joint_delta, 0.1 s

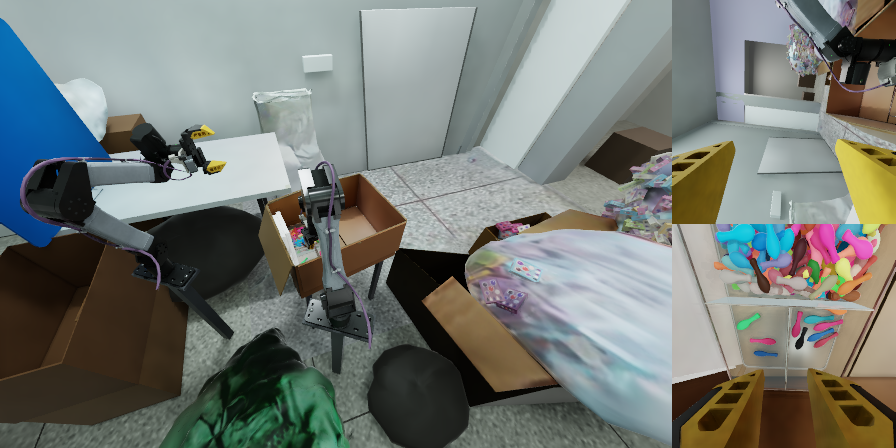R joints 30 122 69 -40 0 -13, 296 -139 -58, -5 -3 -100, 68 -73 -1, 36. L joints 7 73 41 47 76 70, 312 187 318, 35 -93 6, -8 -9 -99, 93. Camera -260 -366 715, 66 17 -74, 26 -97 1

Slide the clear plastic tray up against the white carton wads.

R469398555322501469501 L500500500500500500501
